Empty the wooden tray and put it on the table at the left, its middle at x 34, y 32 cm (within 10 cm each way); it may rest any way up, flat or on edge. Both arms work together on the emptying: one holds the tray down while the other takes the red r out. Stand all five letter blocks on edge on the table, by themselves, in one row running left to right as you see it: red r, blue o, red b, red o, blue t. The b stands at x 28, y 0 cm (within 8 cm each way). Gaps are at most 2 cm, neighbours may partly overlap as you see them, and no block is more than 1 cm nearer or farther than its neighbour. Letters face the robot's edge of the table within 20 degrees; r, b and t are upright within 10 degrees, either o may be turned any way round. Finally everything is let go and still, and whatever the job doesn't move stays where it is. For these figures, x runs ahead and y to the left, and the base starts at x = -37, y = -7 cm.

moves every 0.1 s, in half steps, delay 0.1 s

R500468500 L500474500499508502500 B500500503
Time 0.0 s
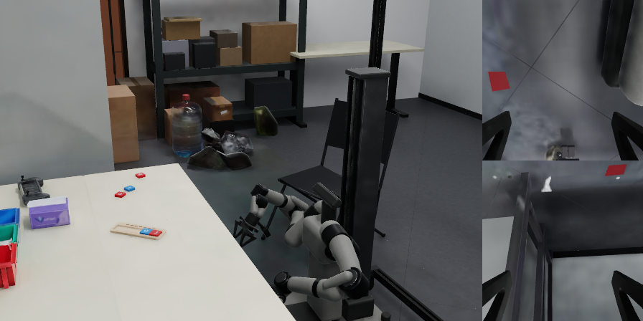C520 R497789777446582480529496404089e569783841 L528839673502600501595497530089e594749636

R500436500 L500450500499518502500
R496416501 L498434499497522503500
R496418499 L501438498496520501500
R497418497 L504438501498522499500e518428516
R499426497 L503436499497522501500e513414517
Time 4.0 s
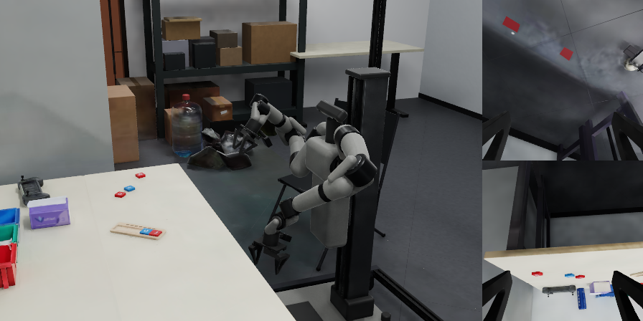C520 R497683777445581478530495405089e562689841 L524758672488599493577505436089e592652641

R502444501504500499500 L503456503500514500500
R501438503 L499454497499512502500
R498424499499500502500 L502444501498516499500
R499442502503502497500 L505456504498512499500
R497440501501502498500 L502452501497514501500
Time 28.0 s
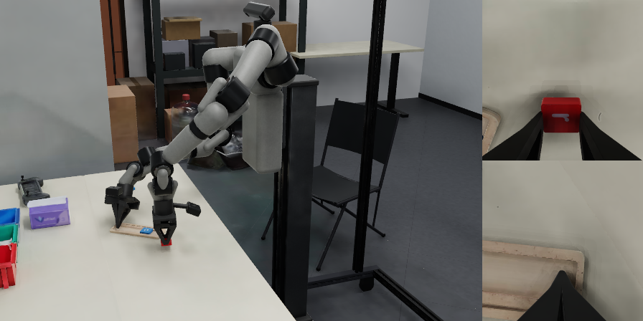C520 R401707651489578439402499518000e480651729 L444703620500600500526500403031e496587613

R495454502503494503540 L500498494500466500490
R489444536508490503540 L498496489497454501490
R483438553511488506540 L498496489497444501490
R484454531506492507540 L499496491500468500490
R490460528505490504540 L500498489500468500490
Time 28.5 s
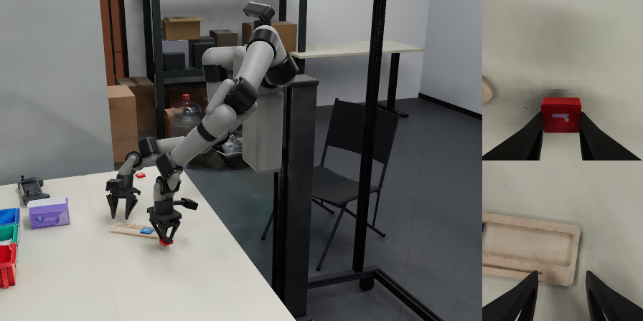C520 R401702659492584446401499514049e479651734 L444703620500600500562500422031e501587609

R494456540506488502534 L495496490497454501490
R484452560511488506517 L499496491497444501490
R484460532506492507506 L499496491497468501490
R486466533505492504500 L498496489498468499490
R490464545506490502500 L495496490497454501490
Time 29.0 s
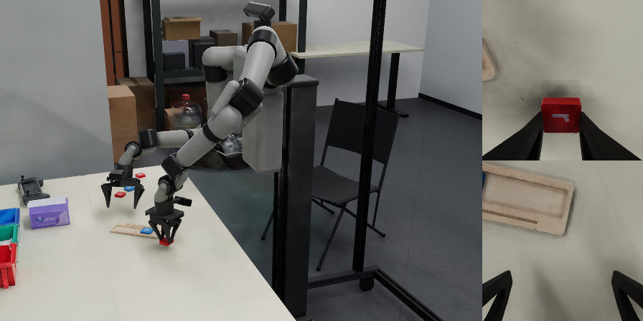C520 R401698672495588452400498506088e477650745 L444703620500600500585500448031e504588608

R485462563509488505500 L498496493499446502490
R488468534505490504500 L500498494500468500490
R493468530505490504500 L497496490498468499490
R491464541505488504500 L495494490497454501490
R487462559509488505500e477470562 L498496493499446502490
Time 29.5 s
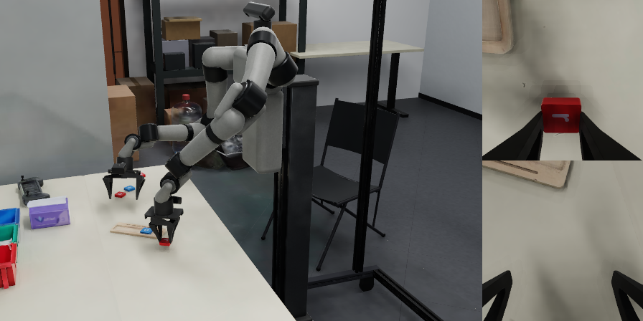C520 R400696684498591459400498501088e476648753 L444703619500600500598500478031e506589607

R494472534506492502500e476472547 L498498493499468502490
R493470531506490502500 L495498492497468501490
R493464536505488504500 L491494490497454503490
R492464557508486503500 L491494495499446504490
R494472534504490501500e481466544 L494498498499468502490
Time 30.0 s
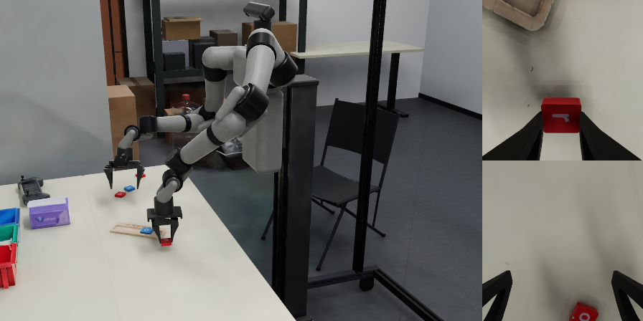C520 R398692701498595468400496494088e473642766 L445702619501600500597499523031e507591606

R502478529504490500500e481460546 L496498494499468502490
R497474542508488503500 L492496493497454503490
R484464560511488506500 L491496497497448503490
R491470531505490504500 L496500499499470502490
R503478527504488500500e487460536 L495500502499470502490
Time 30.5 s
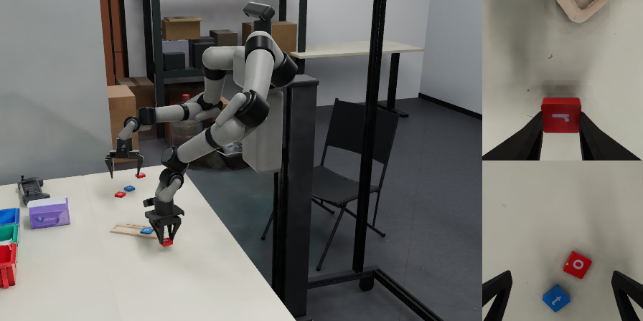C520 R395689717499597477401496488088e471634778 L445702618501600500582499557031e508596606

R506478536507486498500e486450544 L492498497497454501490
R492472561511486504500 L491498497497448501490
R487468529504490506500 L497502503499470502490
R495472526505490504500 L499502504499470502490
R504478536508486501500e490448533 L497498497497454501490
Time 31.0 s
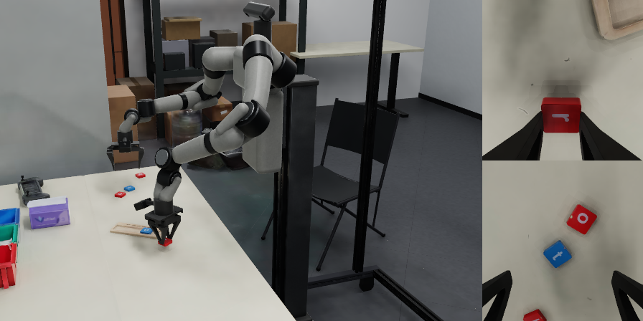C520 R395686730501599485402498481088e470625787 L445702619501600500558499582031e508603607

R496472556512484502500e487432540 L495500496497448501490
R489474534509488503500 L500506504500470500490
R493482502501494503500 L506520507501490498490
R498488482 L501526498
R499490480e489482500 L496526492
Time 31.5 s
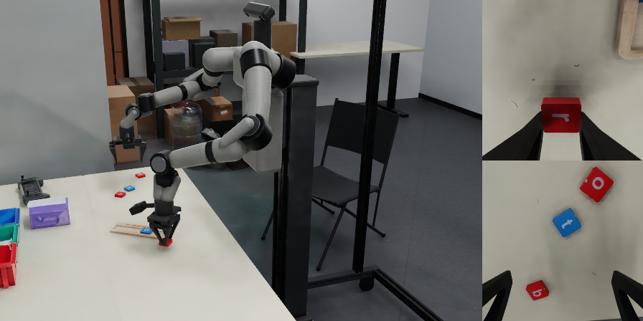C520 R395684741502600493403500475088e469616793 L445704620500600501534499594031e510612608

R499488478e487480501 L495524490
R497486484 L496514494
R495488490 L499506497
R499494491 L500502496497502501529
R501496492 L498500493497500501529
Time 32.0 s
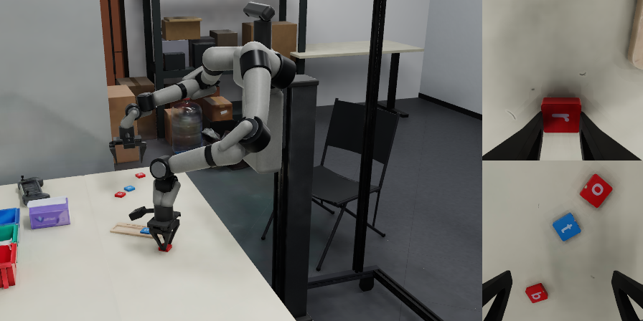C520 R396684739502600492403500474088e468615793 L444707619500600501533499594031e509614610

R500496494 L500500494498500499525
R504500495 L498500493497500501506
L498500493
L498498493
L500498496
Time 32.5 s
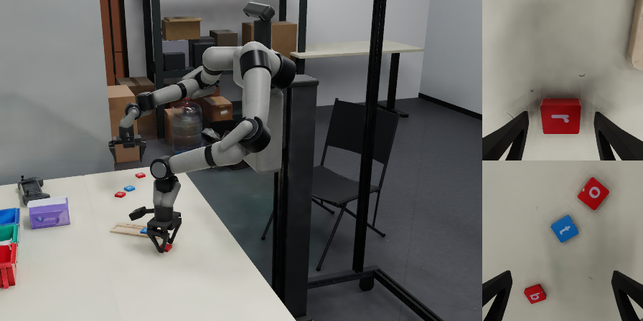C520 R395683738502600491404499474088e468614793 L444708619500600501534500594058e509614610

L500498496
hold
L498486499
L498474499
Re493486502 L502472501e497476490
Re491484501 L499474497e495474492
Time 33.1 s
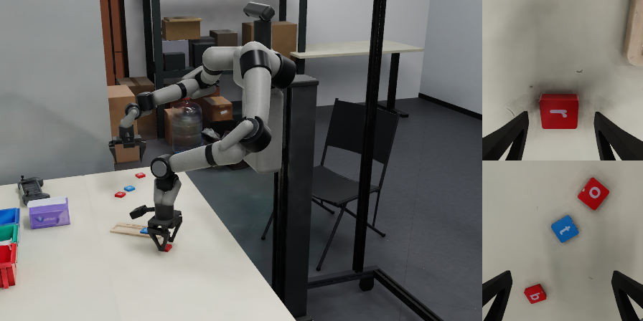C520 R396683738502600491404499473088e468614793 L445706620500600500534500594058e509613609

R496498505 L496476494
R496498505 L500482496
L502486501
L502484501
L500484500
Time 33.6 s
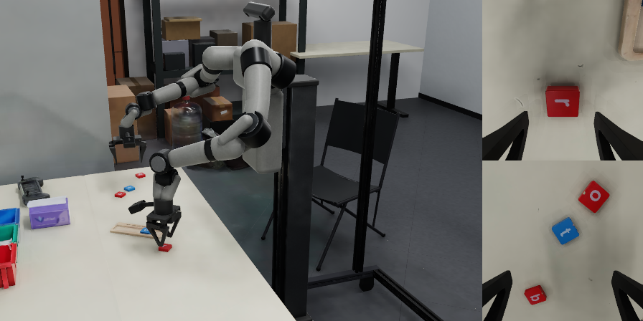C520 R396683738502600491404499473088e467612793 L444702619499600500534500594058e509610608

L500484500
L500488500
Re494488500 L500490500e492484497
Re494488500 L500492500e492484499
L500494496
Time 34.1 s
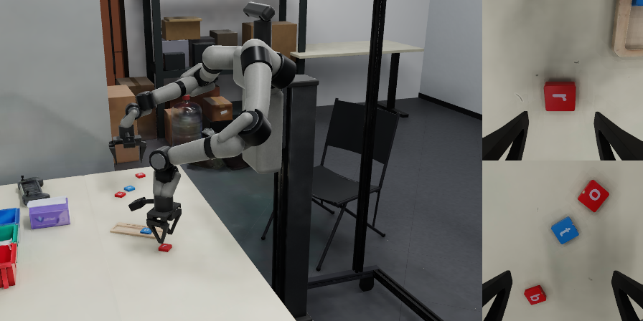C520 R396683738502600491404499473088e466611793 L444700620500600500534500594058e509608607

L500498494
L503500497
hold
hold
hold
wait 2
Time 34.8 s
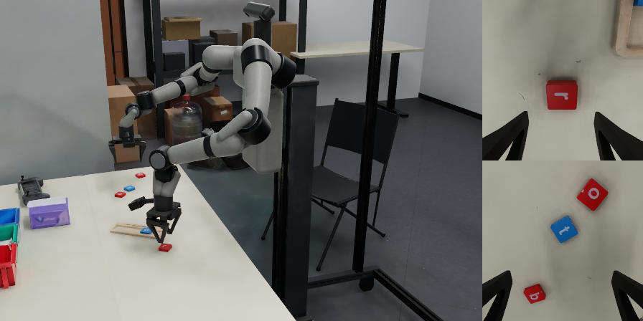C520 R395683738501600491404499473088e466611794 L444699619500600500534500594058e508607607

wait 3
R501506515496514500469 L493498508497516497500
R503512531489526500469 L485498518491532495500
R508516541488532498482 L475494527491540497500
R516522538489530496500 L466488534494540500500
R515520533488530498500 L469490531492540497500
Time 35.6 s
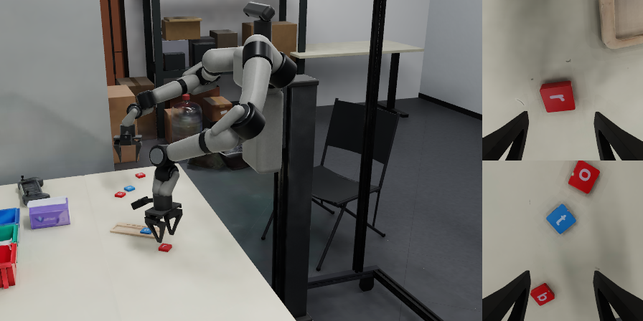C520 R395685745499599484400498492056e469610796 L444700621503600493553504585058e504603609

R513518533490530498500 L473490528492540497500
R514518531495528496500 L471490532492540497500
R516520527498528493500 L472490530492540497500
R510514525505528493500 L472492530492540497500
R504508523509528493500 L474492531492540497500
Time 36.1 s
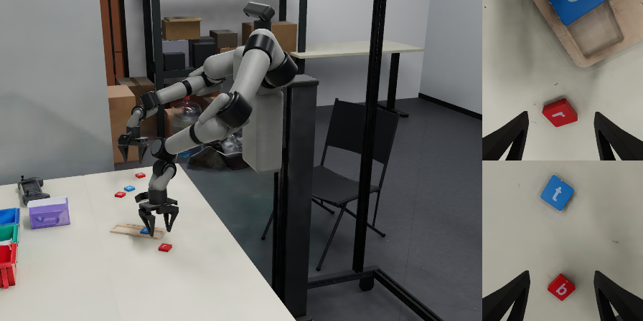C520 R397689754497598480402501520057e474612798 L439699626503599484579508561058e496597613

R502508518514526492500 L472492530491540497500
R495502519518526492500 L474492531491540495500
R493498519518526492500 L473492533493540495500
R492496516516526491500 L473492533492540497500
R494500517516526491500 L476494530491540497500
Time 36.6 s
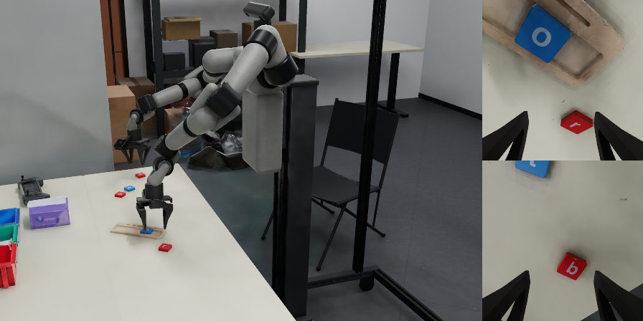C520 R399692761503600496411504545057e469613794 L434699632500597476595508529058e488592619

R497502514516526491500 L477494532491540495500
R495500513516526491500 L477492532491540495500
R496500511514526490500 L476492531491540497500
R494504511514526490500 L477494532491540497500
R495508509515526488500 L477494532491540497500
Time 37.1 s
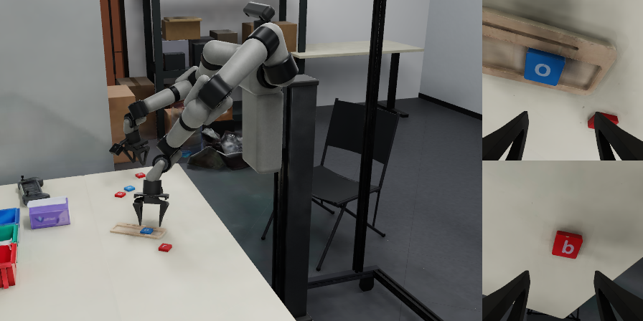C520 R399694768513599511425503566057e461613787 L430698638493595468600505494058e483588625

R494514498514524490500 L479494528491536495500
R493514491510518495500 L483494523493528495500
R492514486506514496500 L486494520494522498500
R497512490504510495500 L492496516496516499500
R499510491 L496504511498508499500
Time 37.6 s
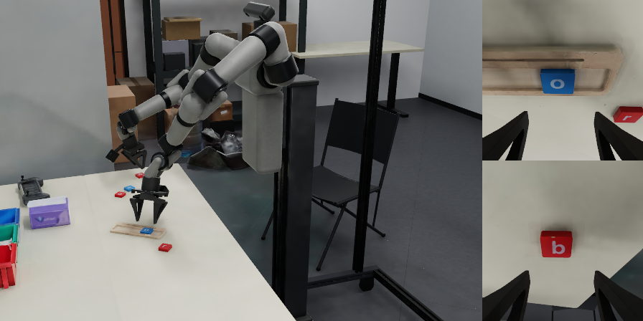C520 R399699770523595520438499579057e454614777 L426698643488593465595501469058e480585629

R496506488 L496506505
R499510491 L498510506
R498512493 L501512509
R496510492 L503514514
R500512494 L502512511
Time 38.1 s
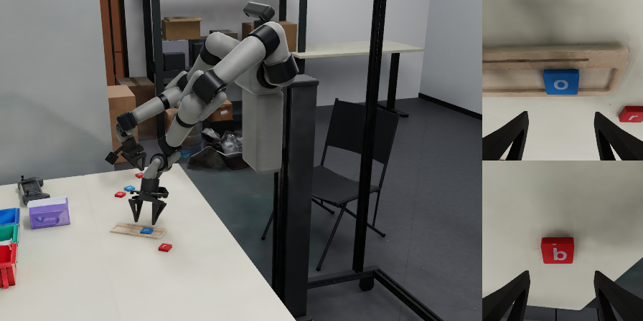C520 R399700769524595519439499580057e453615774 L425699642487592464595501468058e479586630

R500508496 L500508511
R499504497 L500504511
R497502497 L498502510
R497502497 L498502510
R497502497 L500502511
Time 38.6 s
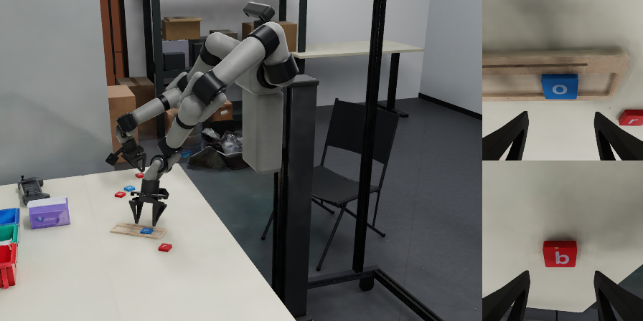C520 R399701769525595519439500580057e453616774 L425700642487592464595501468058e479587630

L501502509
L500500504
hold
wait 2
L502506505500496500500
L505510510500492500500
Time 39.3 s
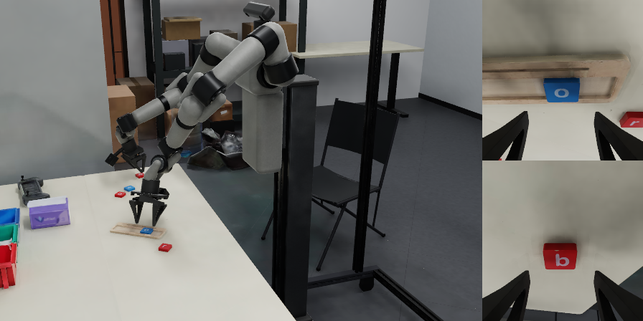C520 R399702769524595519439500579057e453616774 L425700643487593464594501467058e479587630

L505520508500494500500
L502524501
L499516497
L498512499
L496510500
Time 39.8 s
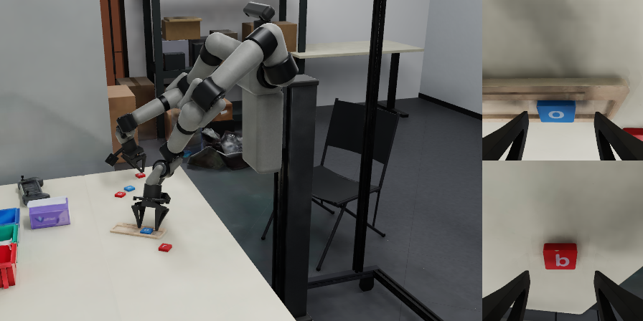C520 R399702769524595519439500579057e453616774 L427705645488593464595500469058e479592632

L496508499
L496506499
L496506500
L497504501
hold
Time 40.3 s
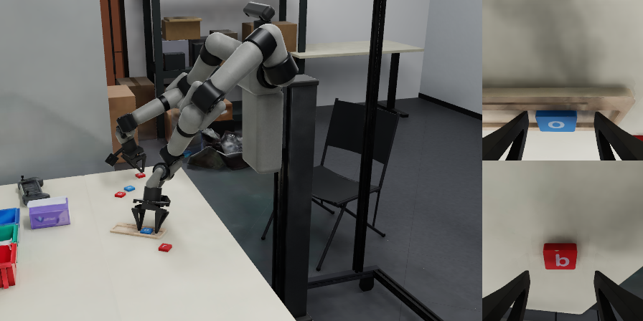C520 R399702769524595519439500579057e453616774 L427707644488592464595500469058e478593632

L497500501500500500460
L497500501500500500460
L497500501500498500460
L500500500501498498471
L501500498501498498471
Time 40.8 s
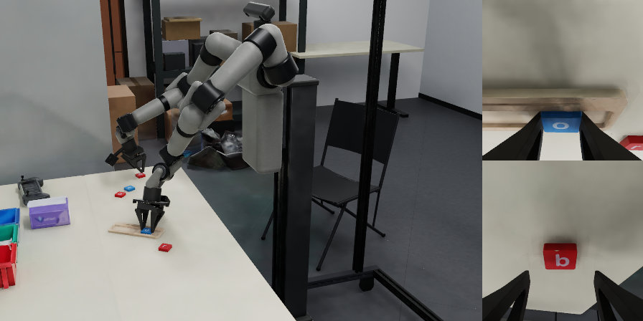C520 R399702769524595519439500579057e453616774 L426707644488592463595501469031e478594633

L500500500501500498471
L502494501
L503488499
L501488498
L502492501
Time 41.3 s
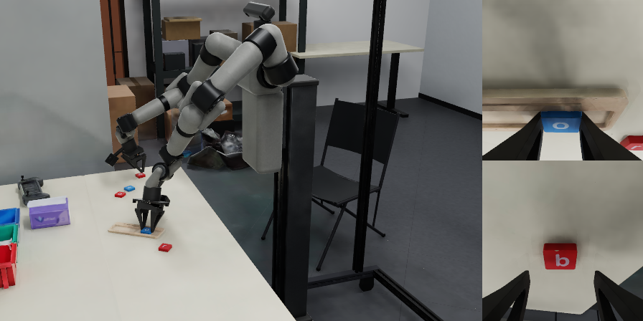C520 R399702769524595519439500579057e453616774 L426707645488593464595500469031e478593633

L501494496
L501494496
L501494496
L501494496
L500496496
L501498496
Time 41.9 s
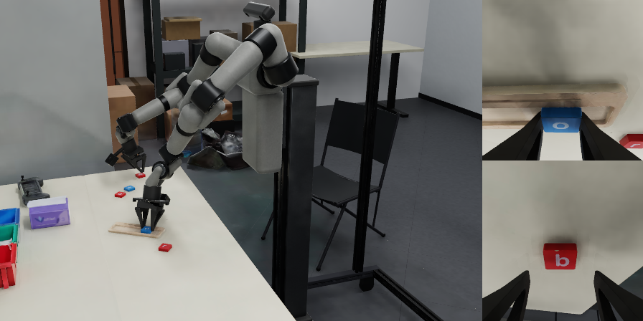C520 R399702769524595519439500579057e453616774 L426706645488593464595500469031e478593632

hold
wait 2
L500486500
L498472499
L499476504509490510490
L502488505516478519490
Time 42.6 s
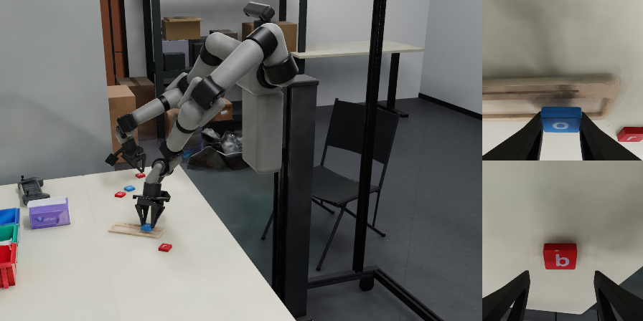C520 R399702769524595519439500579057e453616774 L426704646489593465595500469031e478591632

L505496508522474521490
L513504511523474517490
L508502512523474519490
L509502510523474519490
L511502510523474519490
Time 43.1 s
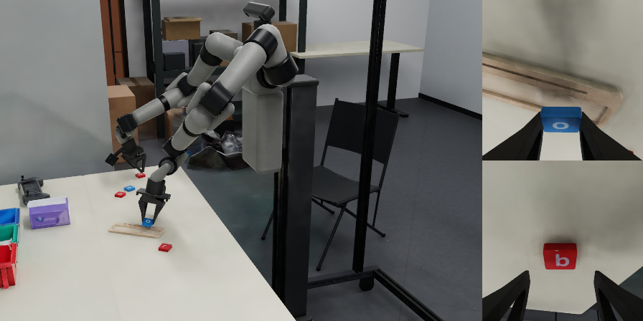C520 R399702769524595519439500579057e453616774 L427701649478595480597522494031e485593623

L511502510521474518490
L511504510521474518490
L511504510523476519490
L514504509523474517490
L514504509522474517490
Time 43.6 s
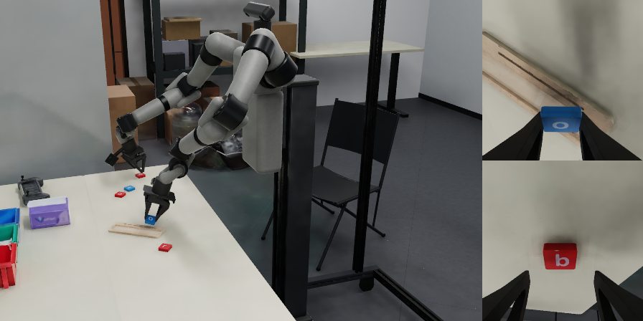C520 R399702769524595519439500579057e453616774 L428700652465593491592536518031e494600616

L510502512523474519490
L512502515523476519490
L513504511521476518490
L512502513523474517490
L510502512523474517490e562556495
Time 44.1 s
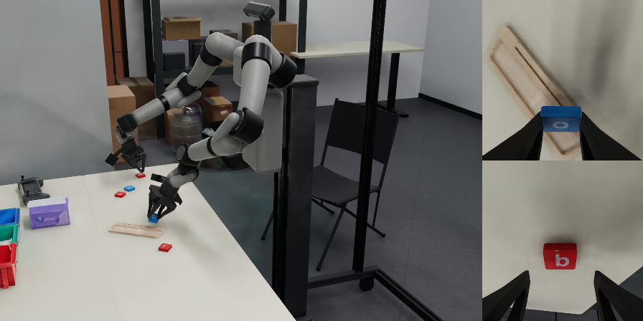C520 R399702769524595519439500579057e453616774 L430700655450586501576544548031e506610612

L511502510523474519490e566560501
L519508513521474518490
L522510515522474515490
L513504516523474517490
L507498509523474519490e568560523
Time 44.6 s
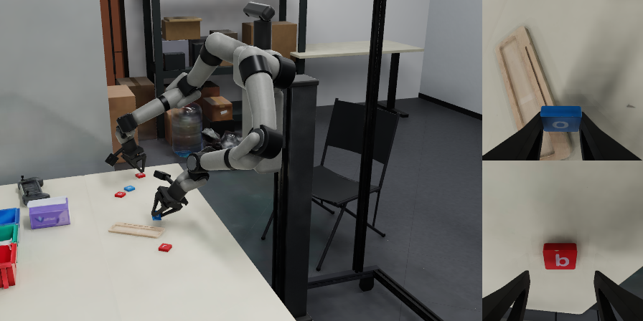C520 R399702769524595519439500579057e453616774 L431699658435576505555543572031e519622613

L515502512523474517490e586574538
L525510520524476515490
L527516525524476515490
L517506517523474517490e579564570
L512500519524474517490
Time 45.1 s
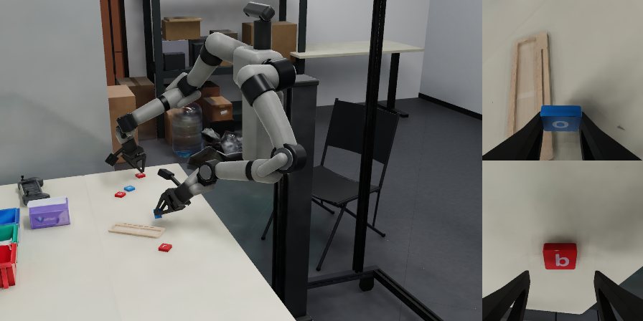C520 R399702769524595519439500579057e453616774 L433698659422563502530535589031e537637622

L513500528525476518490
L510500519525474520490e562544587
L510498514523472519490e557540594
L511500521525474518490
L509498521525474518490
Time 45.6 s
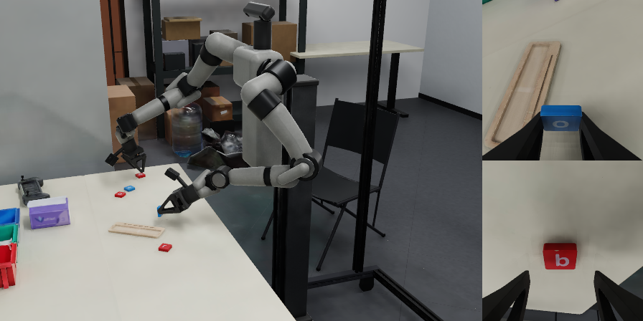C520 R399702769524595519439500579057e453616774 L434697663412548496506518598031e552647640

L510502508523470517490e536520594
L512504509523470517490e533516602
L512516513514484507490
L508520507504494500490
L501514496e507504543
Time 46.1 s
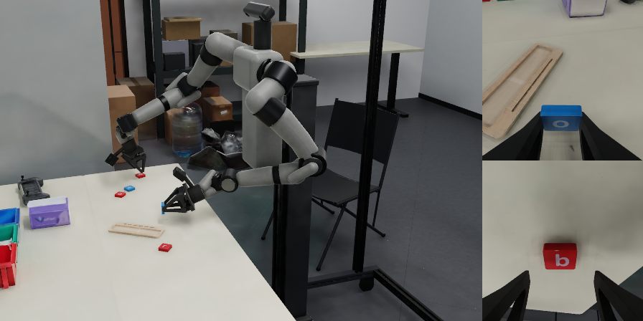C520 R399702769524595519439500579057e453616774 L436697667408538487486500599031e558651658

L500512496e510504555
L506514502
L503512503
L502508501e502500518
L502508501e503500516
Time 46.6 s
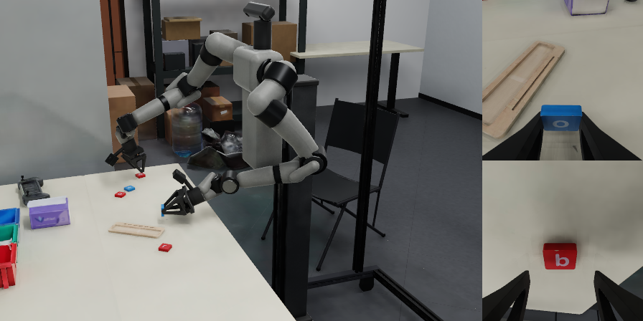C520 R399702769524595519439500579057e453616774 L436699666408537487486500599031e559652664

L504506501
L502504501
L502504501
L502504501
L504504501
L502504501
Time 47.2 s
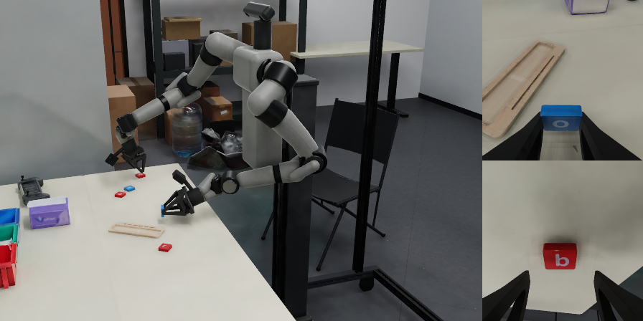C520 R399702769524595519439500579057e453616774 L436699666408537486485501599031e559652666

L503504499
hold
hold
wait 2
R501514498 L499510504
R501530496 L498520506
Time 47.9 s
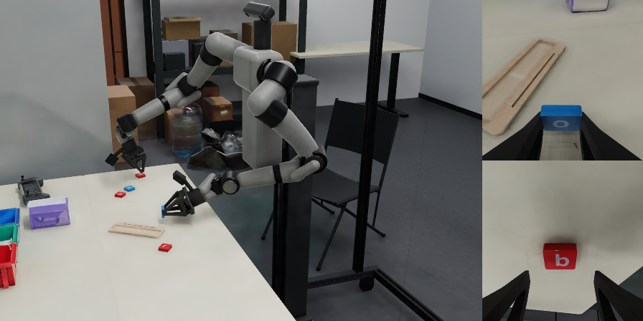C520 R399702768524595519439500579057e453617773 L436700666409538486485501599031e559652666

R503532497 L499522504
R506526500 L496514499
R499514502 L493508495
R496508505 L493506495
R499504504 L497506497
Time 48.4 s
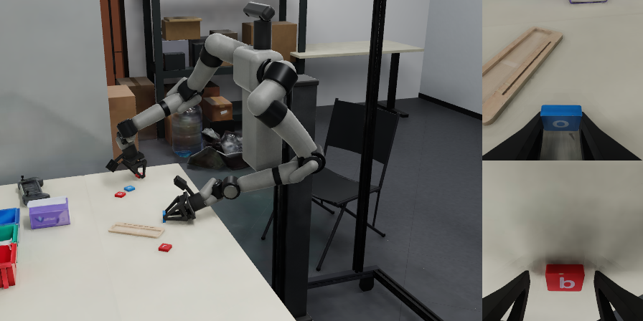C520 R399708768525595518439501579057e453620771 L436705667408538486485500599031e558653667

L499506497
R499500504501502503460 L501506498
R499500504501502503460 L501506498
R501500503500500500460 L501506498
R502500501500500500471 L503506499
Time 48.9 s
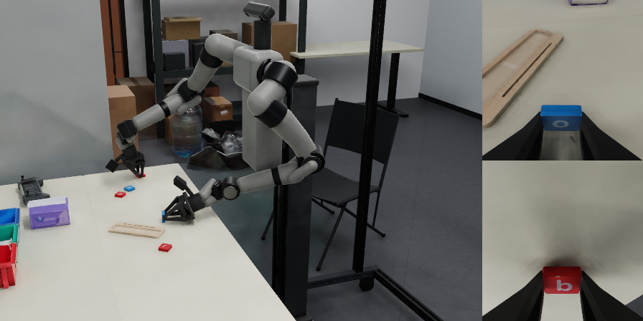C520 R399708768524595518440500580030e453621770 L436705667408537486485500599031e557653667

R500500500500500500471 L503506499
R501500498500500500471 L503504499
L502504501501502498514
L502504501501502498509
L502502501500500500507
L497490501
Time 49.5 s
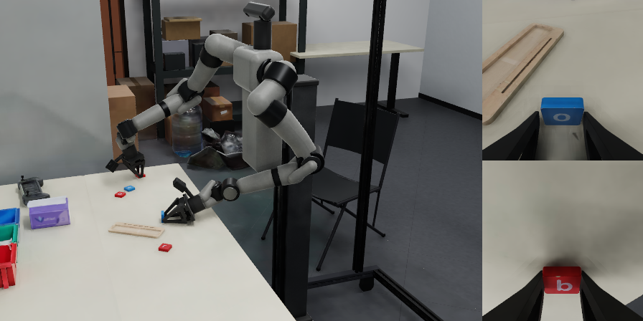C520 R399708768524595518440500580030e454621771 L436707667409539487486501599038e557653667

L496490500
L497492501
R501470498497496501490 L497492501
R501440498495494502490 L498494499
R499446502 L498496499
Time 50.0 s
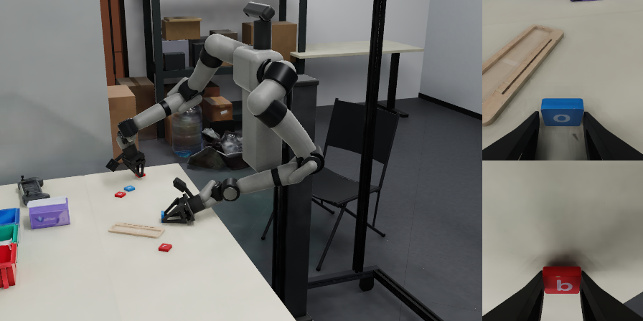C520 R400706767523596518438500578030e454620772 L436706667409538487486501599039e557653667

R496470511e496474516 L498496499e500500496
R507470488493492502490 L503484499
R507478486495490502490e510484525 L504486501e507496492
R506464485493486506490 L504478501e509496493
R513472471488482508490 L505460504
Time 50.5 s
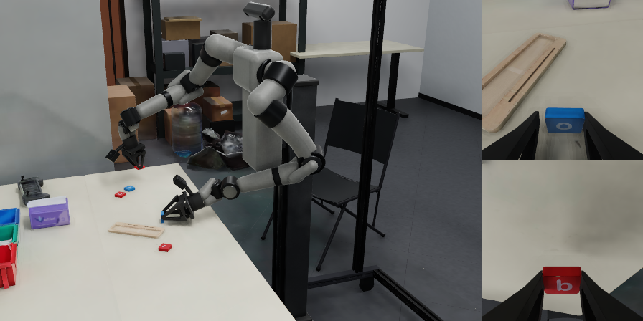C520 R400697764519597515433502574030e456615780 L436703666408537486485501599039e558652666

R519480449481476510490 L501432503
R519498471489484507490 L500450506
R528506465488482504490 L493490491499508485540
R523502449484476509490 L484516479497518469540
R516498457487482506490 L477494481497514484536
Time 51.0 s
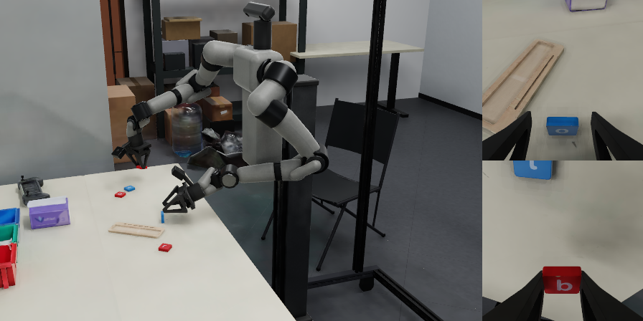C520 R404694754509599505420504560030e463616787 L436697666411545490489501599062e560652664

R522502459487482506490 L471488470495512485516e472508494
R522500451484476509490 L477506476498518471506e461510490
R520500458487482506490 L479498477498510482500
R523504462488484504490 L468482471497510486500
R519498449485476512490e519500513 L472498473499516474500
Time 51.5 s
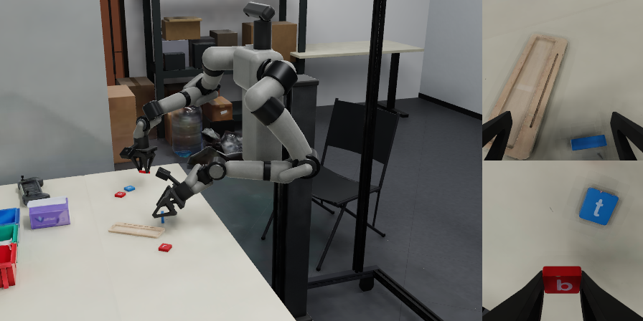C520 R409694742502600494411505545030e469620790 L431697660421561498501505600087e552653657

R517496455486480508490e509496510 L475494476498512482500
R519500460487482506490 L470492472497512484500
R518500451486478510490 L479510477500518470500
R517498459489482507490 L478502479498512482500
R516500461488490508490 L472488473495512483500
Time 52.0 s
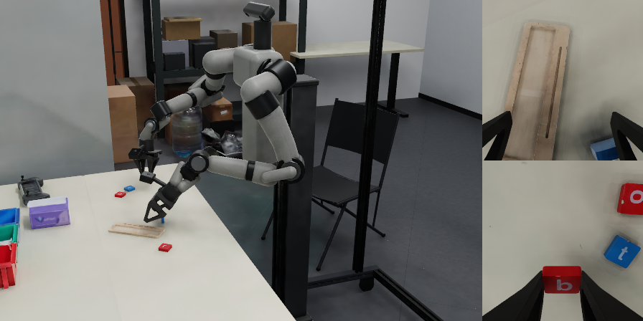C520 R414694729497598481404502527030e474622792 L425697654435575507514504599087e538653647

R516498451483490513490 L479504475498518470500
R525498437475498514490 L468492465495520468500
R522500440475510516490 L466478466494520470500
R527502439473518516490e559550485 L483500483499512480500
R527500439472520513490e563548481 L492518488498504495500
